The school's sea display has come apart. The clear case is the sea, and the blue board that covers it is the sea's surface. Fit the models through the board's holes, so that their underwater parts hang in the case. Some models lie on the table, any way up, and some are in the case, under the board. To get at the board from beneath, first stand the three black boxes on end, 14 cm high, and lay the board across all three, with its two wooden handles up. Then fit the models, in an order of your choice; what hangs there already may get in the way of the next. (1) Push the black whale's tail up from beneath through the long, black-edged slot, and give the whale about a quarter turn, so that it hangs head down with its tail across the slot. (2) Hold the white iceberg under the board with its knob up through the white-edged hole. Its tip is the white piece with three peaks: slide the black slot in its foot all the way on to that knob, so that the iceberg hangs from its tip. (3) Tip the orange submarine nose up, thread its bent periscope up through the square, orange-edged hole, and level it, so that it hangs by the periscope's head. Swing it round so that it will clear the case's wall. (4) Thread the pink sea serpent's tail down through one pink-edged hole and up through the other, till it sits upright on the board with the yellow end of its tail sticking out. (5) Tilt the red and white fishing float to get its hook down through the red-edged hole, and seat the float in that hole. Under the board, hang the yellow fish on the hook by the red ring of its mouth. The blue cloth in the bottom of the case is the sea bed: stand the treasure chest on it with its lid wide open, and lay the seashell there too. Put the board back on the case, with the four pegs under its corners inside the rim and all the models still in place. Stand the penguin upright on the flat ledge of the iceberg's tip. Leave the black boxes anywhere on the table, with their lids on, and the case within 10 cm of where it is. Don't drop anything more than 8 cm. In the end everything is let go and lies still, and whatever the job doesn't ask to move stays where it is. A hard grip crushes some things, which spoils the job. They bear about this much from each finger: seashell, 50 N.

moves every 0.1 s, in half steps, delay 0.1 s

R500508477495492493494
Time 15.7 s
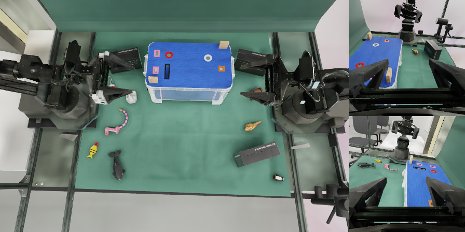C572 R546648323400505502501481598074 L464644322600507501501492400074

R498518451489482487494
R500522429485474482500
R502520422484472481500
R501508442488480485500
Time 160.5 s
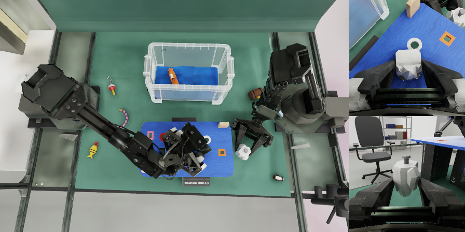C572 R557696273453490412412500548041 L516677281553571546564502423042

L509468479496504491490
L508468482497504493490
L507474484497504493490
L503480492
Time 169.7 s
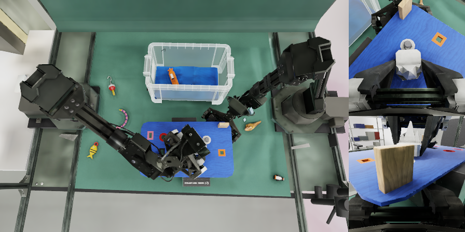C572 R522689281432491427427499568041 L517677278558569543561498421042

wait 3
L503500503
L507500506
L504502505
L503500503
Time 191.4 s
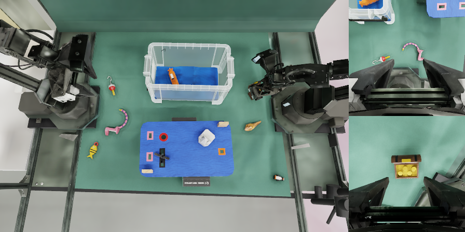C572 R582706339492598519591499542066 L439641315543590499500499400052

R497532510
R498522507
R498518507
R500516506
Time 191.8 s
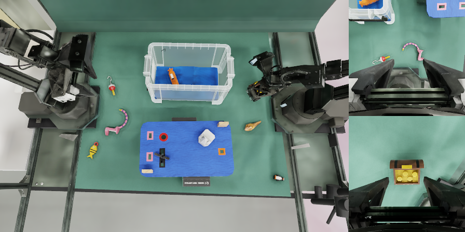C572 R582711340492598518590500543066 L439641315543590499500499400052

R500516504
R498516505
R498516505500498500500
R500516504
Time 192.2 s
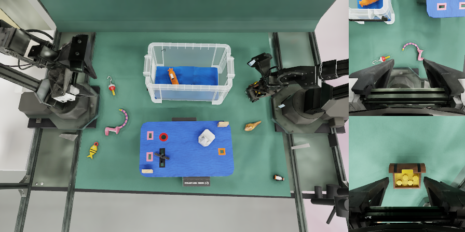C572 R582714341492598518590499544066 L439641315543590499500499400052

R500510504
R501504502
hold
hold
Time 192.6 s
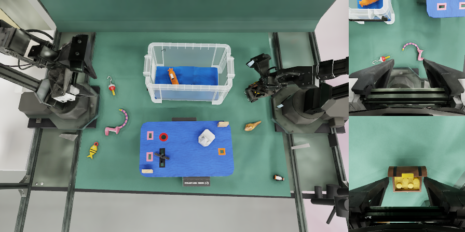C572 R582715341492598518590500544066 L439641315543590499500499400052

hold
R503500501502498499460
R501498502501498502460
R500498500501500502460
R498498501501500502460
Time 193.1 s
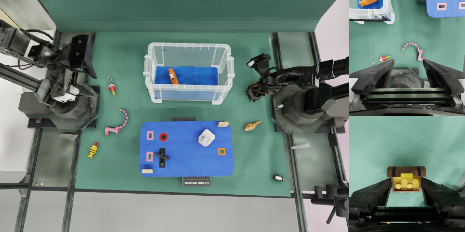C572 R582715341492598518590499544050 L439641314543590499500499400052

R498500501500500500460
R498500501500500500460
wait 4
R498476501
R497452503
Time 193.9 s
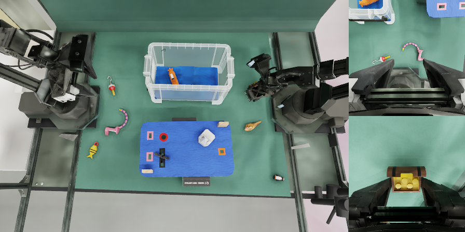C572 R582714341492598518590499544050 L439641314543590499500499400052

R485430506502502506490
R473420508506502510490
R460408513509502518490
R450396515513502523490
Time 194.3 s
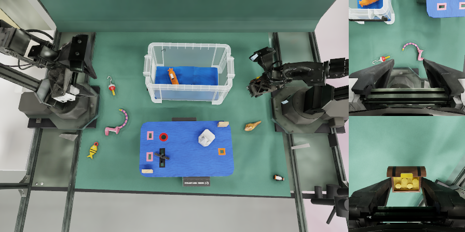C572 R579702342488597521590502543050 L439641314543590499500499400052

R444384517513504527490
R442376516513506529490
R436376516510510526490
R433378515508512521490
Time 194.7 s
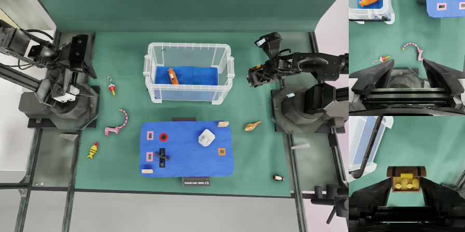C572 R570683346475592529591512539050 L439641314543590499500499400052

R417394517502516510490
R403410516495520504490
R403444514492520497490
R406466511492518495490
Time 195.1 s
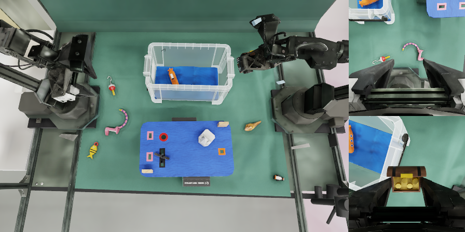C572 R555668349476592531595515528050 L439641314543590499500499400052

R411482509491516493490
R413492508491516493490
R413500508490516491490
R413504508490516491490
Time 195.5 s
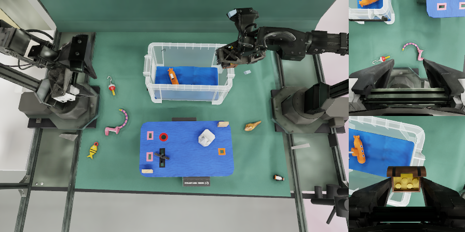C572 R540669351486595527598510516050 L439641314543590499500499400052

R442498505494510496490
R446504504495510498490
R442510505495512498490
R440514506496514495490
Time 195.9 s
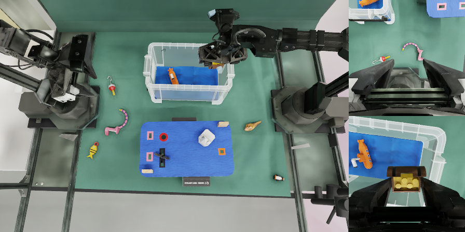C572 R530672352493597524600505509050 L439641314543590499500499400052

R448506505497512497490
R467496502497506499490
R472496500498504501490
R475496501498504501490
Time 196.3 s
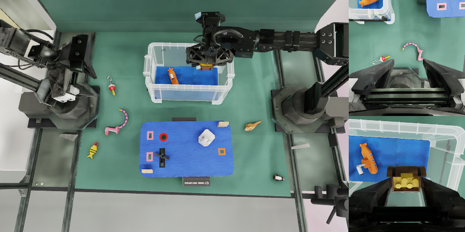C572 R523676352499597522600500504050 L439641314543590499500499400052

R475496501499506503490
R479492502499506503490
R479492502
R482492503499504503490
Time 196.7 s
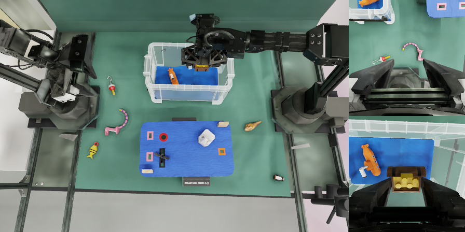C572 R520679353501598521600499501050 L439641314543590499500499400052

R481490501
R483488500499504503490
R485486501
R492482501
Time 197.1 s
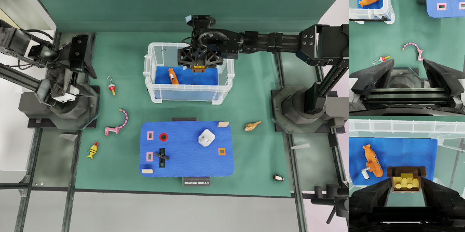C572 R518681353503598520600497499050 L439641314543590499500499400052

R494480500
R494480500
R496478501
R496478501
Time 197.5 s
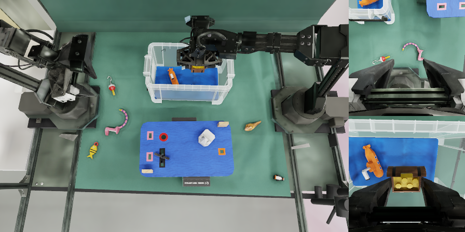C572 R517680353502598520600498499050 L439641314543590499500499400052

R498482501
R498484501
R500486500
R500486500
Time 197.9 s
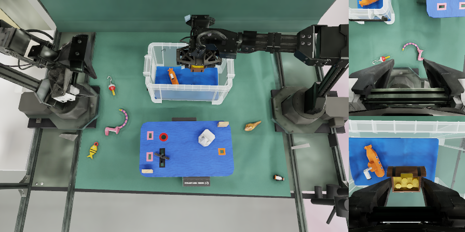C572 R517679353502598520600499499050 L439641314543590499500499400052

R500490500
R500496500
hold
hold
